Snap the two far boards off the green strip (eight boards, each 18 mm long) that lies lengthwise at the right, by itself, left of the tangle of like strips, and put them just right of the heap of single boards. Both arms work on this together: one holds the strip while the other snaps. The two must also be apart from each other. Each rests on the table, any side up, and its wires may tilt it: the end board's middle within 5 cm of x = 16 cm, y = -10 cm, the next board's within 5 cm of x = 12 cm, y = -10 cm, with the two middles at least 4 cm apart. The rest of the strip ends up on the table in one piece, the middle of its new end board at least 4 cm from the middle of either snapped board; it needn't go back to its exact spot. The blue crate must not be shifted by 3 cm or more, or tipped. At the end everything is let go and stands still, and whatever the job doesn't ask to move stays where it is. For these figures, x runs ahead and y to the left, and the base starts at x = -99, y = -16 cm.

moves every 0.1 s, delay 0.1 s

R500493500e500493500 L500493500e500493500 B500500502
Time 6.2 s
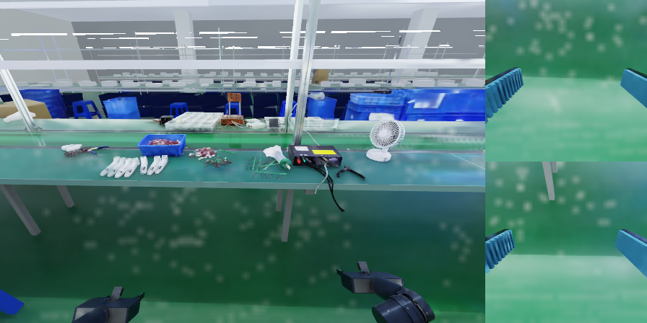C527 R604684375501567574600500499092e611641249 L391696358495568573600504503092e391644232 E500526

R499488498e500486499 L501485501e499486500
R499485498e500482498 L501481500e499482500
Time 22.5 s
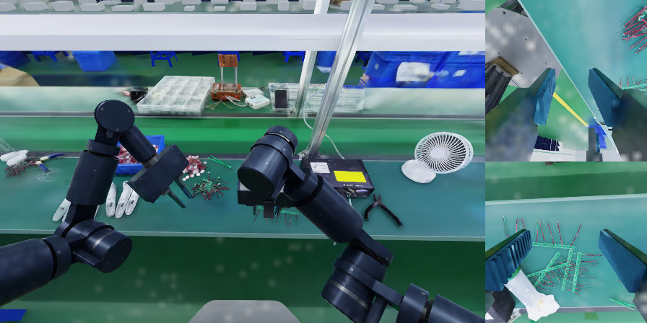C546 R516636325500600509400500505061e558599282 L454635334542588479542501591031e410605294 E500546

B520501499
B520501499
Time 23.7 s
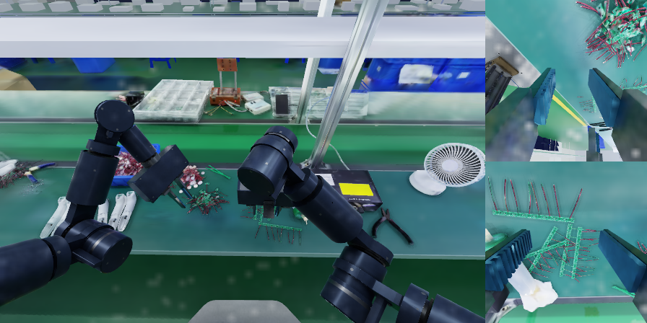C546 R516636325500600509400500505061e558599282 L454635334542588479542501591031e410605294 E500546

B521501499
B521501500
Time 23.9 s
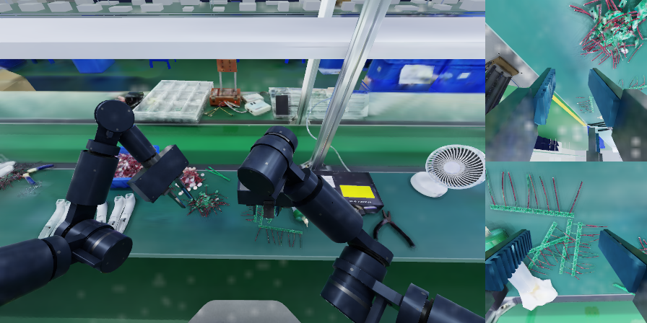C546 R516636325500600509400500505061e558599282 L454635334542588479542501591031e410605294 E500546

B521501499
B521501499
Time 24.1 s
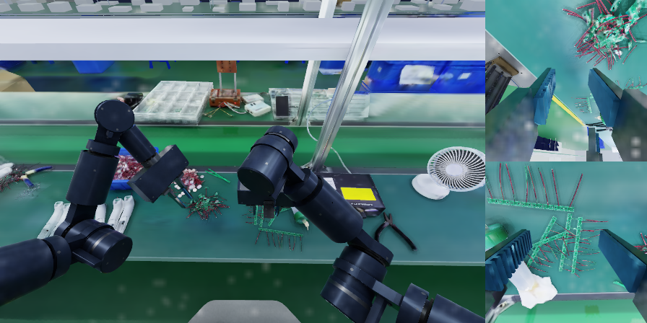C546 R516636325500600509400500505061e558599282 L454635334542588479542501591031e410605294 E500546

B521501500
B521501500
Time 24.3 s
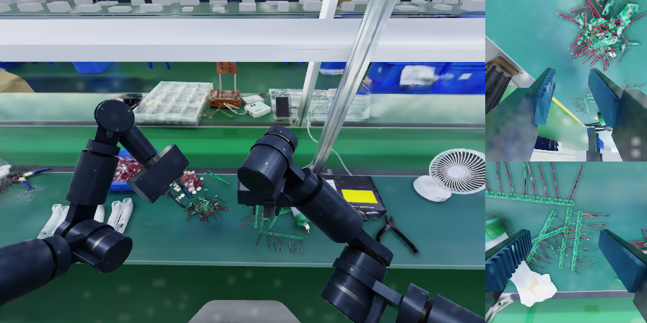C546 R516636325500600509400500505061e558599282 L454635334542588479542501591031e410605294 E500546

B521501499
B520501499
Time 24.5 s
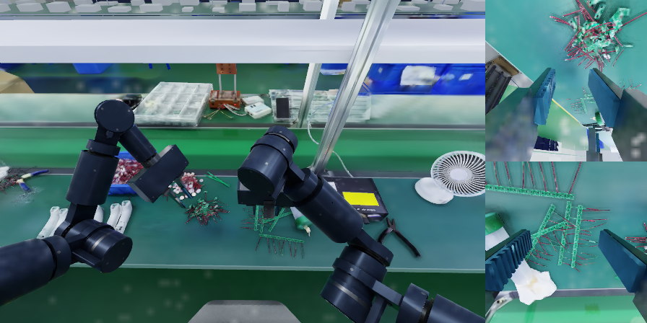C546 R516636325500600509400500505061e558599282 L454635334542588479542501591031e410605294 E500546

B520501499
B520501499
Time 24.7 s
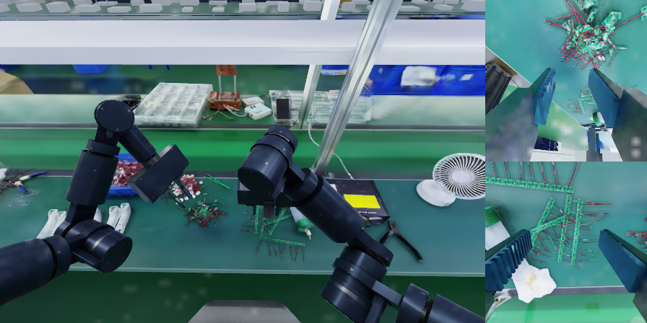C546 R516636325500600509400500505061e558599282 L454635334542588479542501591031e410605294 E500546

B521501500
B521501500
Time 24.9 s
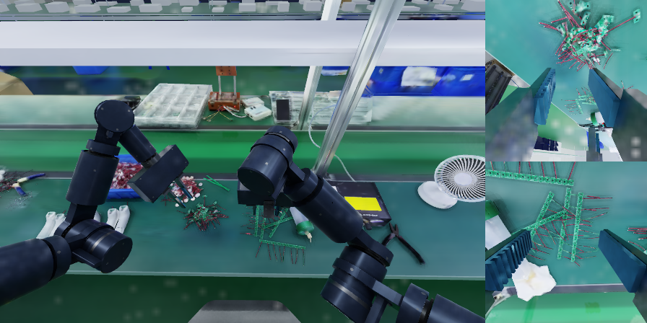C546 R516636325500600509400500505061e558599282 L454635334542588479542501591031e410605294 E500546

B521501499
B521501499
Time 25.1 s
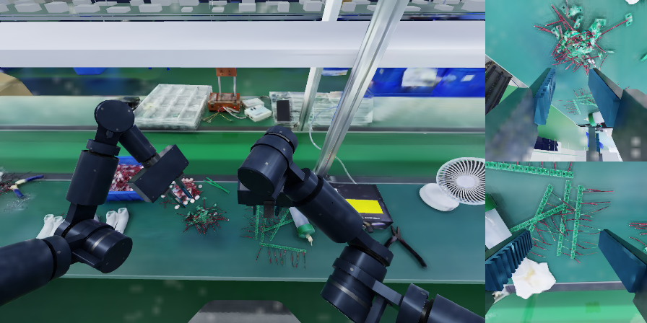C546 R516636325500600509400500505061e558599282 L454635334542588479542501591031e410605294 E500546

B521501499
B521501499
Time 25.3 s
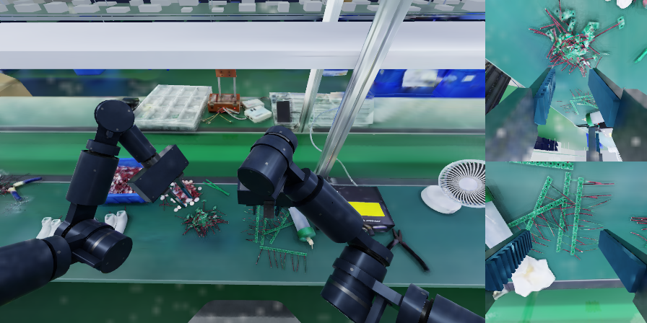C546 R516636325500600509400500505061e558599282 L454635334542588479542501591031e410605294 E500546

B521501499
B521501499
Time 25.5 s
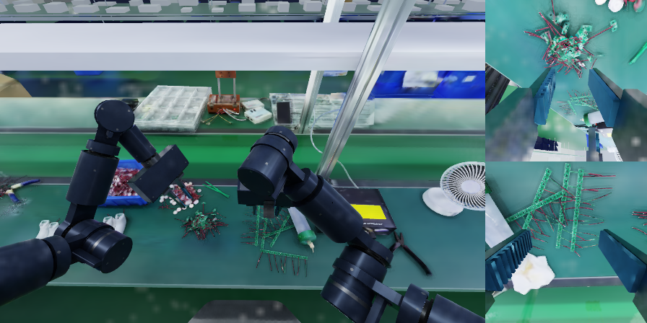C546 R516636325500600509400500505061e558599282 L454635334542588479542501591031e410605294 E500546

B520501500
B520501500
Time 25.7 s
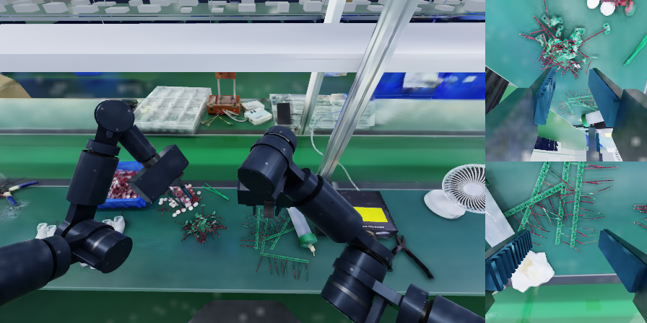C546 R516636325500600509400500505061e558599282 L454635334542588479542501591031e410605294 E500546

B520501499
B521501499
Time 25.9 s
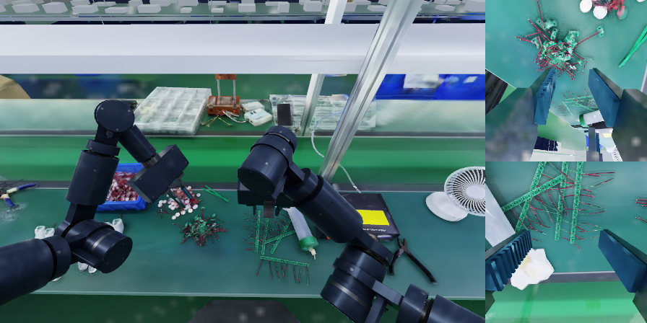C546 R516636325500600509400500505061e558599282 L454635334542588479542501591031e410605294 E500546

B516501499
B511501500
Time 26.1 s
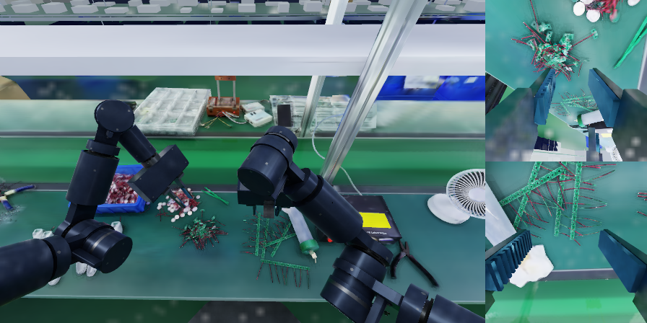C546 R516636325500600509400500505061e558599282 L454635334542588479542501591031e410605294 E500546

B506500500
hold
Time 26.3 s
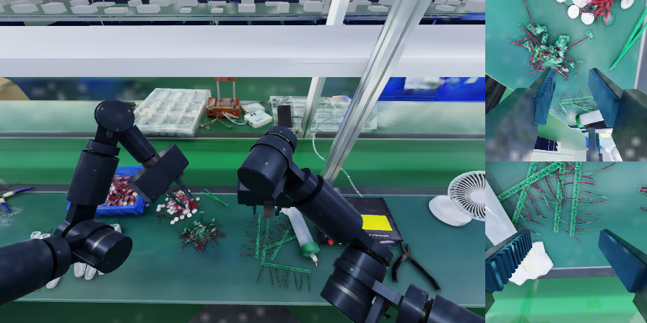C546 R516636325500600509400500505061e558599282 L454635334542588479542501591031e410605294 E500546

hold
hold
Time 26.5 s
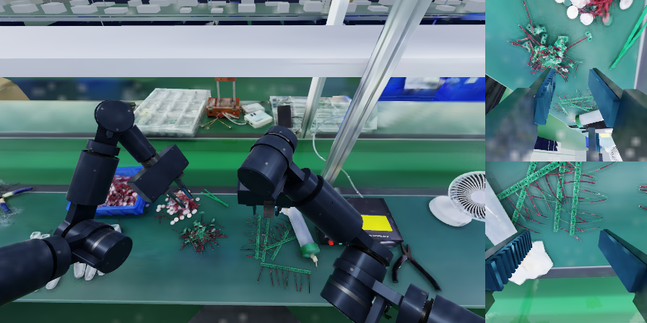C546 R516636325500600509400500505061e558599282 L454635334542588479542501591031e410605294 E500546

R498505500501500500462 L502501500
R497511499502501500462 L504502499500499500500
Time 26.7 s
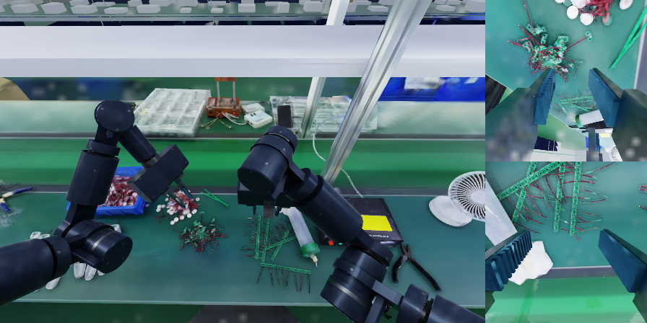C546 R515636326500600510400500505052e558600282 L454635334542588479542501591031e410605294 E500546

R495521497503503500479 L508503498500497501500
R493528497504504500495e511514495 L510505498500497501500e495503498
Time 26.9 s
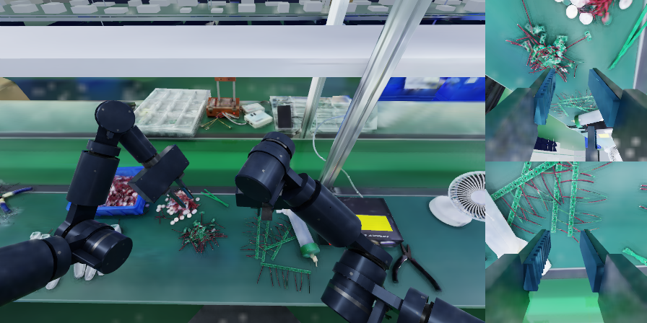C546 R514640325500599513400499507025e559602280 L455635334542589480540501592031e410606294 E500546

R494529497503503500500e514512499 L512506497500497501500e493504498
R496528498502501499500 L511507497500497502500
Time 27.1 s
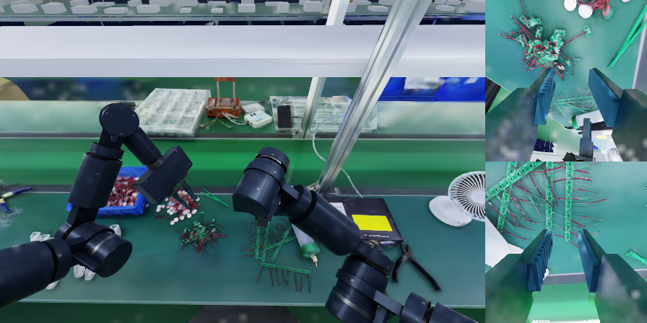C546 R512647325501599516400499509023e560605279 L458637333542589481538502593031e409607293 E500546

R497525499 L512506497501497501500
R498522498 L512505497501497501500
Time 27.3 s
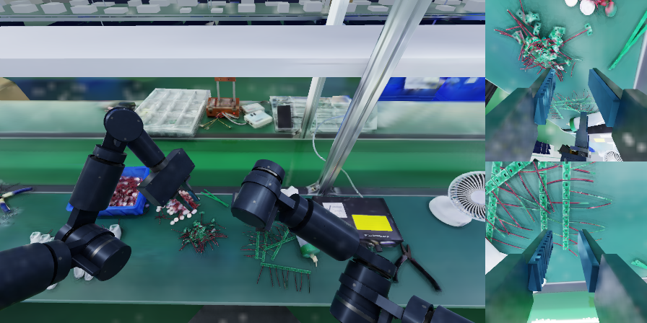C546 R512651324501599516400499510023e562607278 L460638333541589482536502593031e410607293 E500546

R499517499e511504504 L508504498
R500513500e512501507 L506502498500498501500e494501501
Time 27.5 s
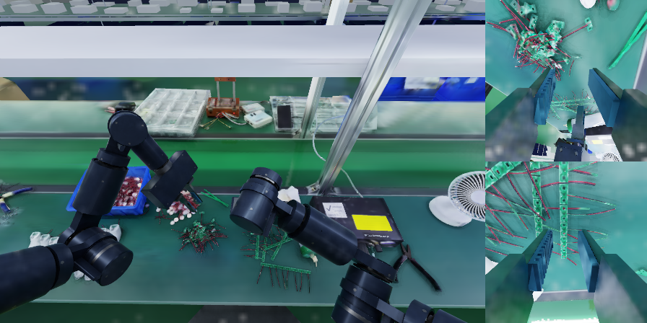C546 R511655324501599516400500510023e563608278 L462639332541590483535501594031e411608292 E500546

R501507501 L503501499e492500502
hold
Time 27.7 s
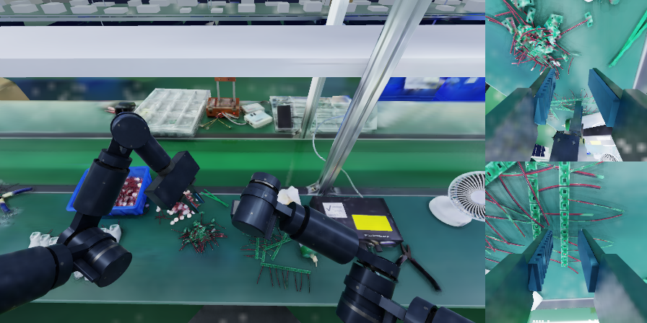C546 R511658324501599516400500510023e565608279 L463639332540590484533502595031e410608292 E500546

hold
hold
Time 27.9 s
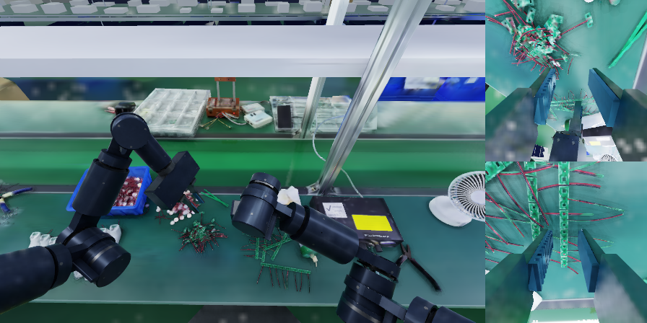C546 R511658324501599516400500510023e565608279 L463639332540590484533502595031e410608292 E500546

R500500500
R501502500
R501502501501501501500
R501502501e509498508
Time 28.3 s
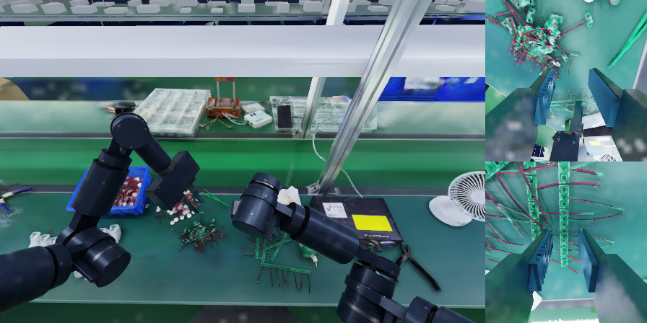C546 R512658324501599517401499511023e566609279 L463639332540590484533502595031e410608292 E500546

R500502500e509495510
R501502501
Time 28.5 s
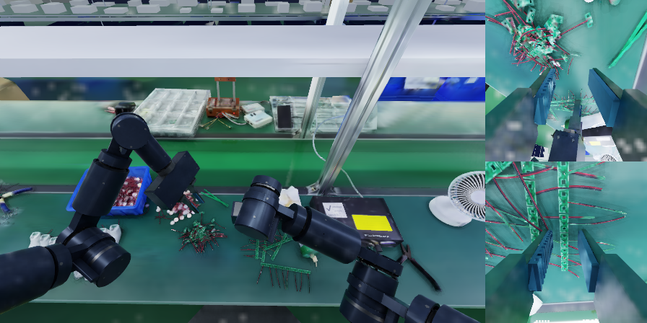C546 R511659324501599516401499511023e567609280 L463639332540590484533502595031e410608292 E500546

R501502501
hold
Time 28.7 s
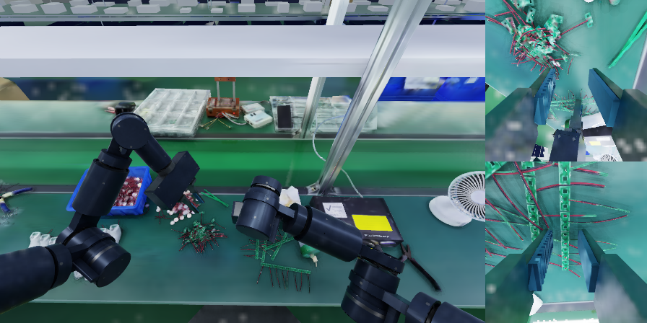C546 R512660324501599517401499511023e568608281 L463639332540590484533502595031e410608292 E500546

R500501500
R500502500e506495508
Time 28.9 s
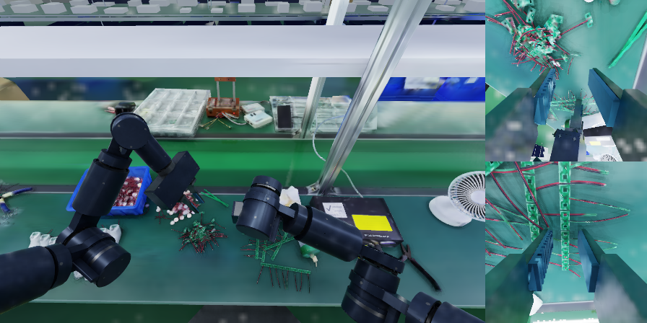C546 R512660324501599517401499511023e568608282 L463639332540590484533502595031e410608292 E500546

Re507494509
R501501501
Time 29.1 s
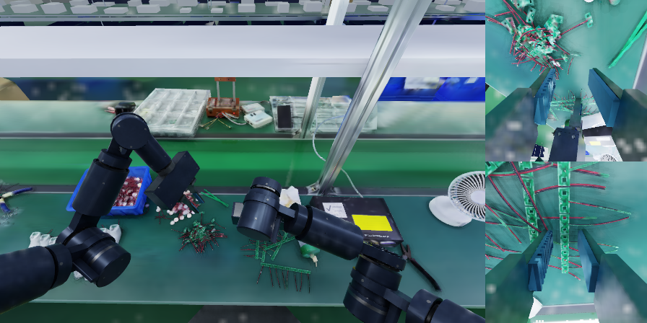C546 R512660324501599517401499511023e569607283 L463639332540590484533502595031e410608292 E500546

R500502500
R500502500
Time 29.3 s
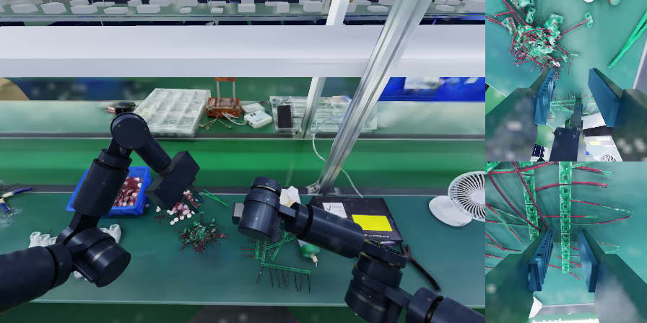C546 R512660324501599517401499511023e570607283 L463639332540590484533502595031e410608292 E500546

R500502500
R500502500e505495507
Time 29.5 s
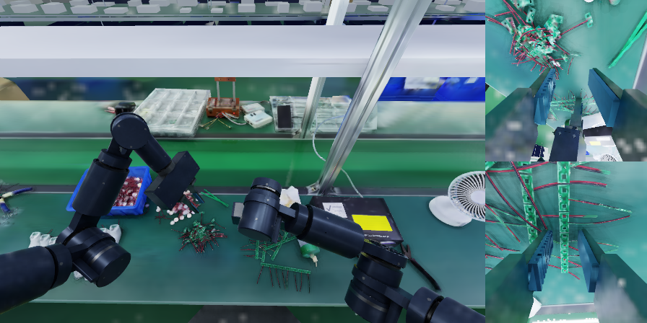C546 R511661324501599517401499511023e570607283 L463639332540590484533502595031e410608292 E500546

R500502500e506494508
R501501502
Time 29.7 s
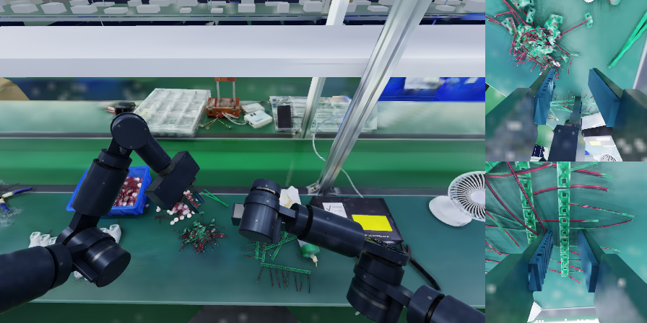C546 R511662324501599517401499511023e571606285 L463639332540590484533502595031e410608292 E500546

R500500500
R500500500
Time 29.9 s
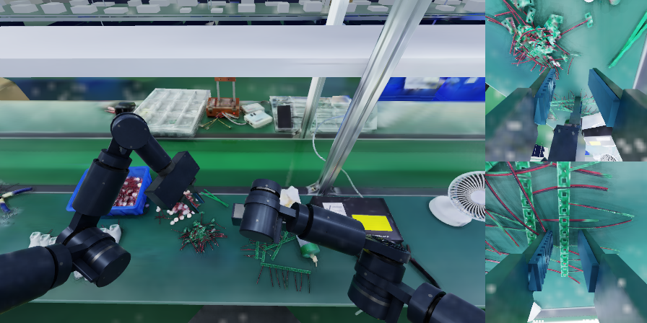C546 R511662324501599517401499511023e571606285 L463639332540590484533502595031e410608292 E500546

hold
hold
R500500500500500500478
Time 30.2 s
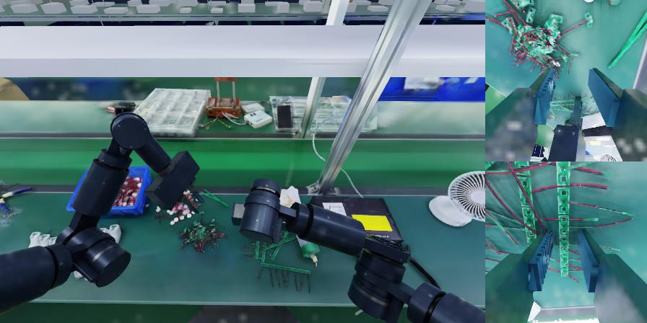C546 R511662324501599517401499511023e571606285 L463639332540590484533502595031e410608292 E500546

R500500500500500500478
R500500500500500500494
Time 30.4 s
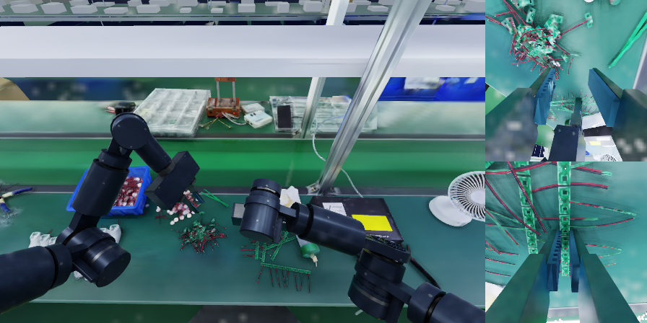C546 R511662324500599517401499511008e571606285 L463639332540590484533502595031e410608292 E500546

R500500500500500500494
R500499500500500500494
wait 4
R500494500 L504499500
R500488500 L507499499
